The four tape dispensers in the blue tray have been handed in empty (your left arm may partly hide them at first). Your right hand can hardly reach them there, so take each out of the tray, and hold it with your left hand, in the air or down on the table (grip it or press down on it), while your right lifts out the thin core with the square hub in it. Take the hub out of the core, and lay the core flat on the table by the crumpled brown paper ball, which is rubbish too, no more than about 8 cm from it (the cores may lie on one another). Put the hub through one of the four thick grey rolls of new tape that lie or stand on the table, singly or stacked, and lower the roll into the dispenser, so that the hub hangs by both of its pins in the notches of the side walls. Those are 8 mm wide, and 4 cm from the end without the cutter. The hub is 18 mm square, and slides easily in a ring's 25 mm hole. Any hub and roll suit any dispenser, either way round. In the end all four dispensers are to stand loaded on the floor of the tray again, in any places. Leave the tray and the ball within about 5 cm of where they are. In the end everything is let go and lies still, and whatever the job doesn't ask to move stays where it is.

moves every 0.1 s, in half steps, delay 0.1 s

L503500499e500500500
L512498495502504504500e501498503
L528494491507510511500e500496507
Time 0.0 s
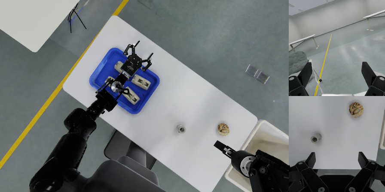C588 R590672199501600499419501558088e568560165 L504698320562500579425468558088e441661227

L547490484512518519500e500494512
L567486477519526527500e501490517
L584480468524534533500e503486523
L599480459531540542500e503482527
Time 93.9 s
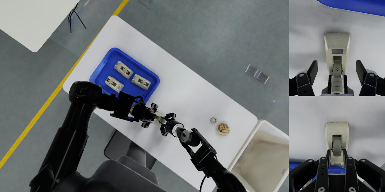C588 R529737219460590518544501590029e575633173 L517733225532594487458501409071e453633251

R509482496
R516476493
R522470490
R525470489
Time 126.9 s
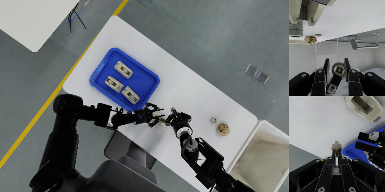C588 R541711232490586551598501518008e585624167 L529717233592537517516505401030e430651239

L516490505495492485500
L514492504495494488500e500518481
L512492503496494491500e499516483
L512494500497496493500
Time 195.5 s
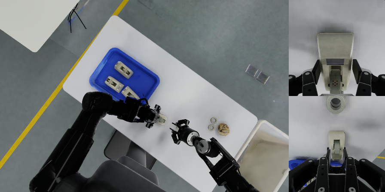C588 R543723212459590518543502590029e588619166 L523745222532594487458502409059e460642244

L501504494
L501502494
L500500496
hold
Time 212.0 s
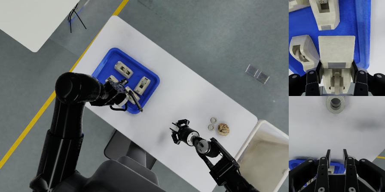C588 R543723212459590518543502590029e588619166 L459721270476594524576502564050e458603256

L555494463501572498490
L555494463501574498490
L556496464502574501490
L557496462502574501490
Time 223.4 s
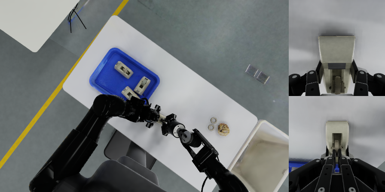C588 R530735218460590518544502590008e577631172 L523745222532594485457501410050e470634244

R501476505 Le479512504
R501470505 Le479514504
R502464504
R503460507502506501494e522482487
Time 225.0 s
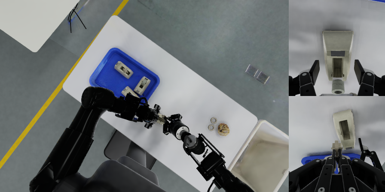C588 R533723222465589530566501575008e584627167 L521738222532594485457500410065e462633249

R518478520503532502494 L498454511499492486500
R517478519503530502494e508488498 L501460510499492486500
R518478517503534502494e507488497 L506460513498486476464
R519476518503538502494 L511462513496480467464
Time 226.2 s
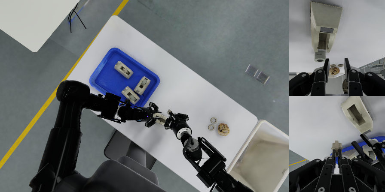C588 R538715229480586546593501538008e586626165 L525725228569572495484509402030e441637251

R519472523503538502494e496490511 L518466520492462444500
R512480514501528503494e496486514 L516468521491462446500
R506488506501518503494 L511474516492468455500
R504492505500510500494 L510476515492472458500
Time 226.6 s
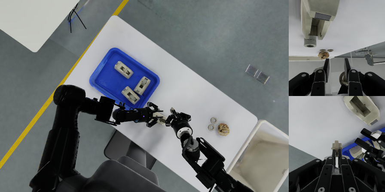C588 R541712232487586550597502523008e586626166 L528721231583555504499508400030e435642247

R502494504 L512476512493474461500
R501496503 L513478510494476464500
R499496502 L515480506493478468500
R499498502e497484512 L514482504495482474500e487538462
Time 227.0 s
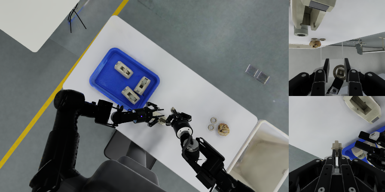C588 R541711232489586550598502519008e586624167 L529718233591540513512505401030e432648242

Re497484512 L515484502494486478500e488534465
L515486502496488484500
L513488501497490486500
L513490498495492488500
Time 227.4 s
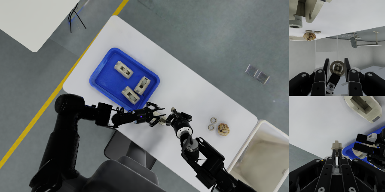C588 R541711232489586550598501519008e585623168 L530716234593534517517503402030e431651239

L511492497496494491500
L511494497497496493500
Re498490508 L511494497e497512486
Re497488510 L512494495e495510488
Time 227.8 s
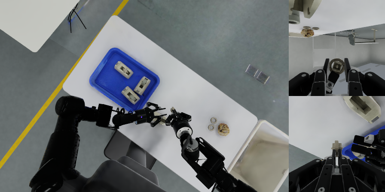C588 R541711232489586550598502520008e585622169 L531715234593530519519501402030e431653237

L510496494
L511496493
L510496492
L510496492
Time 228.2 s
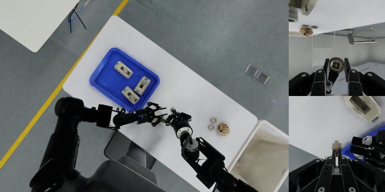C588 R541711232489586550598502520008e585621170 L532714235593530520520501402030e430653236

L510496492
Re497488510 L511496490497500498500
Re496486511 L511496490
L512496491
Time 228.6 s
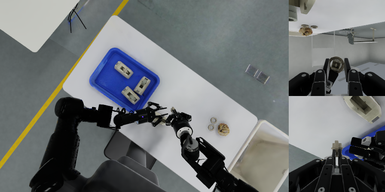C588 R541711232489586550598502519008e585620170 L533714235593530520520501402030e431654236

L512496491
L510496492
L509498493
L507498492
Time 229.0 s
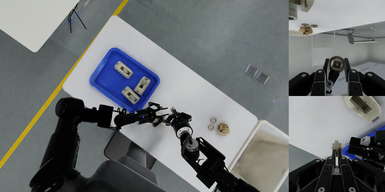C588 R541711232489586550598501519008e584619171 L534713235593529520520501402030e431654236

L506498494
L506498494
L504498493
L502500492
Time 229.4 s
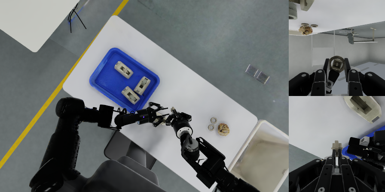C588 R541711232489586550598501519008e584619171 L534713235594529520521501402030e431654236

L501500494
hold
hold
hold
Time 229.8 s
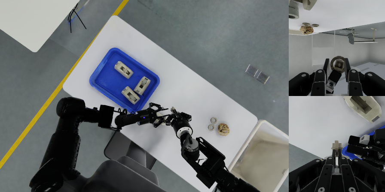C588 R541711233489586550598501520008e584619171 L535713234594529519520500402030e432654236

hold
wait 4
R502500501494500499505 L502500504509500501500
R501500503488500497500 L505500508515498502500
R501500503483500497500 L508500510521498503500
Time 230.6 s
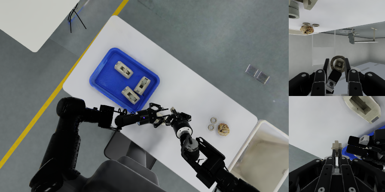C588 R541712232489586549598502520008e584619171 L535713234594529519520501402030e432654236

R498496508481500496500 L508500510525498505500
R496494507486500496500e479472532 L508500507521500503500
R496494507489500498500e482474526 L504500505517500503500
R497496505494500499500 L505500503511500502500
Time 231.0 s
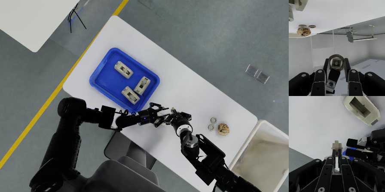C588 R541711232490589544598502519008e583617174 L536713235593528523521509403030e433654236

R498498503 L505502503508500502500
R500498504 L507502504508500502500
R500498504 L507502504510500503500
L508502502510500503500
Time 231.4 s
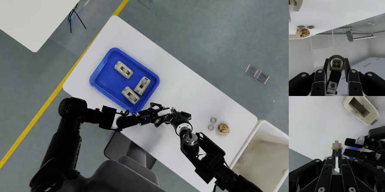C588 R541711232491590542598502519008e581615176 L536713235593528524521513403030e433654236

Re495486509 L508502502510500503500
Re495484509 L508502502510500503500
L508502502510500503500
L510502503508500502500
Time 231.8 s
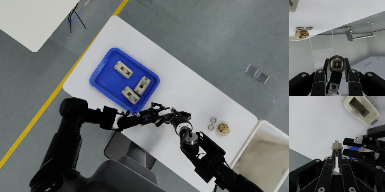C588 R541711233491591541598501519008e581614177 L537713235593528525521516404030e434655236

L510502503
L510502503
L508502502
Re496488507 L508502502
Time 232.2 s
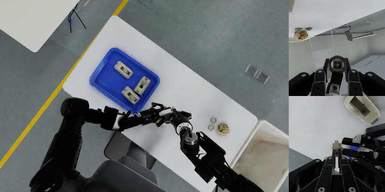C588 R541711233491590542598501519008e580613177 L538713236593528525521519404030e435655235

Re493488508 L508500502e516496507
L508500502e515496506
L506502501
hold
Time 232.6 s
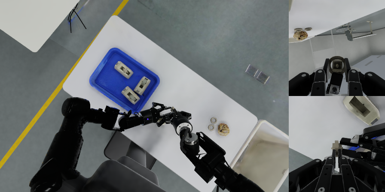C588 R541711233491590542598502519008e580612178 L539713236593528525521519404030e436655236

hold
L502502501500500500495
L500502500500500500495
L500500500500500500490
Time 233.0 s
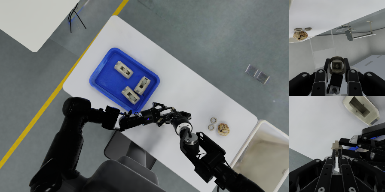C588 R541711233491590542598502519008e579611178 L539713236593528525521519404026e437654236

L500500500500500500490
L500500500500500500490
L500500500500500500490
L500500500500500500492
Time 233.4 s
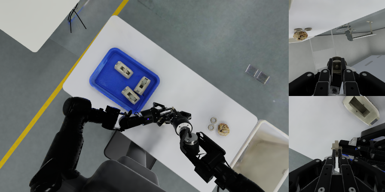C588 R541711233491590542598502519008e579611178 L539713236592528526521519404017e437654236

L500500500500500500492
L500500500500500500495
L500500500500500500505
hold
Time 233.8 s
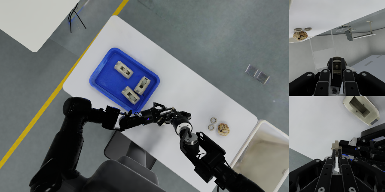C588 R541711233491590542598501519008e579611178 L539713236593528526521519404017e437654236

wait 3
L494500499
L488500497
L480500495
L471500494
L465500493490498508500
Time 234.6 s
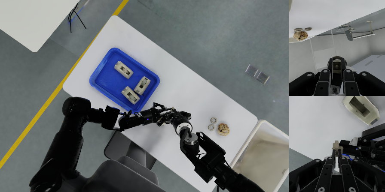C588 R541711233490590542598502519008e579611178 L539713236593528525520520404017e436654236

L461502491485498514500
L468502491486498515500
L468502491480498523500
L471500490477498526500
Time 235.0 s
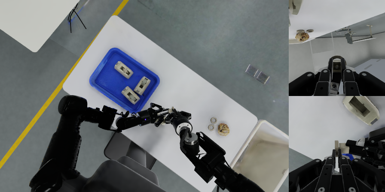C588 R541711233490590542598502519008e579611178 L535713235591533525521516403017e433652238

L471500490475498527500
L471500490474498529500
L473498491474498529500
L473498491473498530500
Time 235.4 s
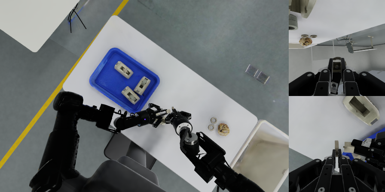C588 R541711233491590542598502519008e579611178 L532713234587544522520510403017e431649241

L476498490476498525500
L482498492482498519500e484482511
L487498495487500513500e487490506
L492498498490500508500
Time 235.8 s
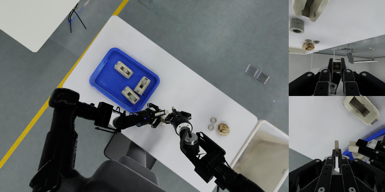C588 R541711233491590542598502519008e579611178 L530713233582554519520503402017e430646243

L494498499494500506500
L496500500
hold
hold
